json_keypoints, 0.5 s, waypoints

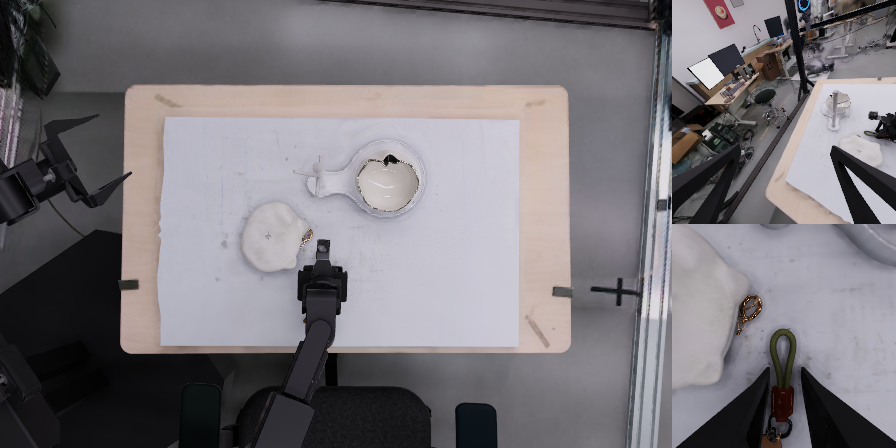R 592 -147 14, 22 31 -93, 80 -59 -1, 35. L 429 212 417, 94 -2 -34, -13 -94 -31, 99. Camera 623 -142 1515, 3 4 -100, 82 -57 0
{"right": {"points": [565.3, -183.4, 124.6, 569.8, -130.3, 13.7, 613.8, -162.9, 13.4]}, "left": {"points": [316.0, 214.4, 458.0, 421.1, 155.6, 399.1, 436.8, 268.1, 435.5]}}

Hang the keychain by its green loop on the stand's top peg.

{"right": {"points": [566.5, -183.3, 123.0, 570.1, -129.7, 12.0, 615.3, -163.1, 11.6]}, "left": {"points": [316.0, 214.4, 458.0, 421.1, 155.7, 399.1, 436.8, 268.0, 435.6]}}
